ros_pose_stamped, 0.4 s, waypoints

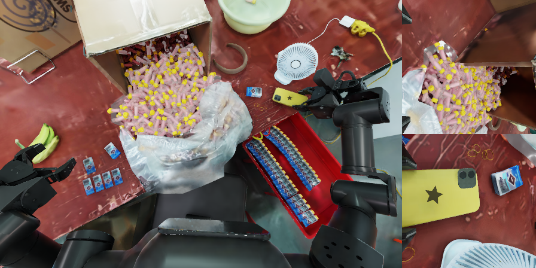R 515 -429 38, 23 45 -86, 88 -47 -1, 71. L 254 433 238, 75 -33 -57, -37 -93 4, 105. Camera 203 6 752, 20 0 -98, 2 -100 0
right_pose: {position: {x: 0.5152, y: -0.4290, z: 0.0384}, orientation: {x: -0.827, y: -0.496, z: -0.225, w: 0.139}}
right_gripper: {position: 0.0710}
left_pose: {position: {x: 0.2539, y: 0.4333, z: 0.2375}, orientation: {x: 0.871, y: -0.159, z: 0.452, w: 0.105}}
left_gripper: {position: 0.1046}

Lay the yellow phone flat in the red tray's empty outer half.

right_pose: {position: {x: 0.3938, y: -0.5127, z: 0.0424}, orientation: {x: -0.879, y: -0.393, z: -0.245, w: 0.110}}
right_gripper: {position: 0.0553}
